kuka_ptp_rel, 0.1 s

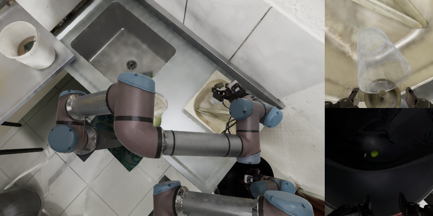R joints 43 -35 107 -145 -88 -138, 438 -549 644, -17 24 -96, -98 -4 17, 49. L joints 39 -41 55 -74 -56 -114, 647 -61 995, 19 68 -70, -83 49 26, 77. Camera 264 -24 1893, 13 12 -98, 66 -75 0

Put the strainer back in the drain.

R: GRIP(48.9)
L: GRIP(72.5)
